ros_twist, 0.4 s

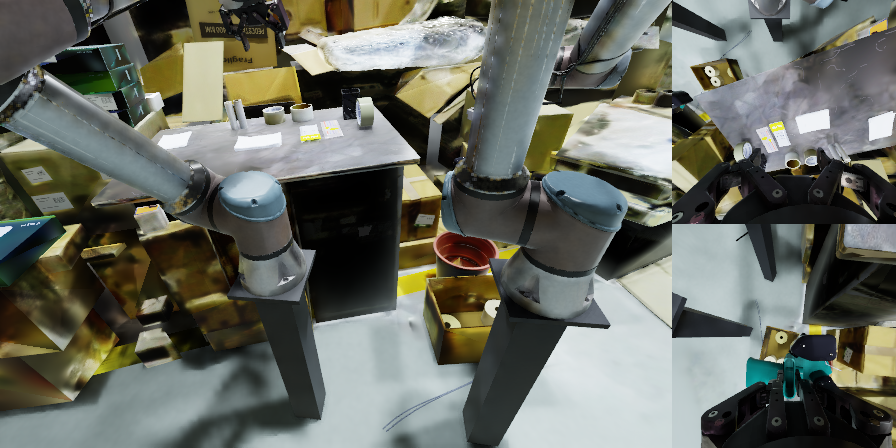R 381 -251 752, 0 0 -100, 92 40 -1, 20. L 370 341 1080, 46 0 -89, 2 100 0, 88. Camera -475 19 1159, 79 17 -58, 16 -98 -8

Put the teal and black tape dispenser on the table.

right_twist: {linear: {x: 0.023, y: 0.197, z: 0.200}, angular: {x: 0.00, y: 0.00, z: 0.06}}
right_gripper: {position: 0.000}
left_twist: {linear: {x: 0.000, y: 0.000, z: 0.000}, angular: {x: 0.00, y: 0.00, z: 0.00}}
left_gripper: {position: 0.088}
